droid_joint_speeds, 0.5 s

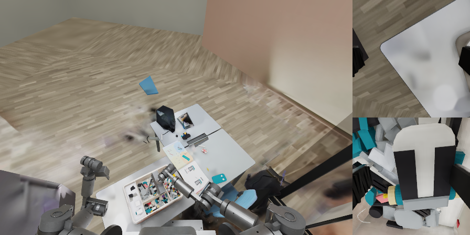R joints 148 -115 -109 -17 2 68 110, 406 136 63, 13 22 -97, -87 -43 -22, 75. L joints 55 72 -86 -106 -14 142 -22, 419 539 212, 1 0 -100, 2 -100 0, 96. Camera -51 -19 1431, 66 -1 -75, -1 -100 1

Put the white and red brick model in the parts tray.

[-0.02, 0.00, 0.00, -0.20, -0.01, 0.18, 0.00, 0.24, 0.00, 0.00, 0.00, 0.00, 0.00, 0.00, 0.00, 0.00]
